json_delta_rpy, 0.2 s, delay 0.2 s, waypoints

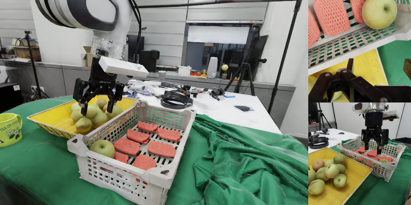R 412 31 159, -15 15 -98, -94 28 19, 81. Camera 93 -297 357, 86 38 -34, 42 -91 5

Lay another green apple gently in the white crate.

{"arm": {"position": {"x": 36.4, "y": 50.2, "z": 4.3}, "rotation": {"roll": -3.2, "pitch": -2.9, "yaw": -1.9}}}
